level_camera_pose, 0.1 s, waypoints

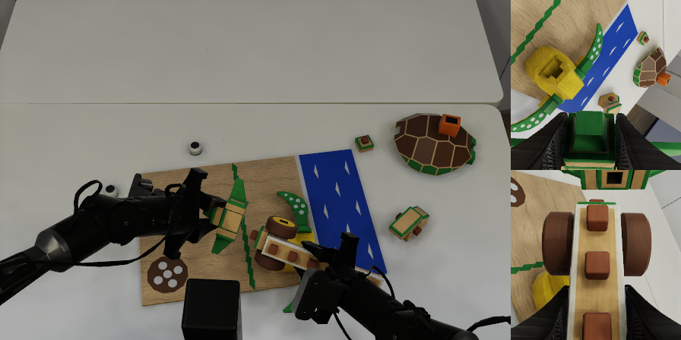R 80 891 460, -54 42 72, 31 -70 64, 31. L -66 863 527, 59 67 45, 33 -71 62, 30. Camera 1082, 0 82 58, 100 0 0
R520723365446542572531430564031 L483716382559567545533429562030

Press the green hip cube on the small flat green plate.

R519720366445540573533430563000 L485717381558568545535429561000
